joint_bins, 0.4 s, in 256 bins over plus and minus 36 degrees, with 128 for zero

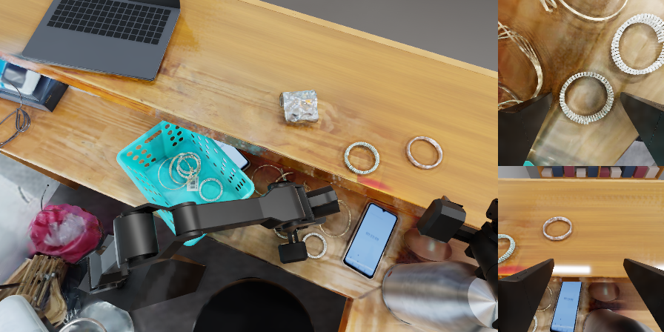R joints 1 70 75 -45 0 0, 351 -307 285, 77 1 -64, 2 -100 0, 86. L joints -53 124 93 -52 1 7, 264 -41 17, 7 -12 -99, -86 -51 0, 86. Camera 115 3 779, 32 13 -94, 38 -93 0

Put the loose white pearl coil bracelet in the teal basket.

128 128 128 128 128 128 255 128 129 127 131 128 127 135
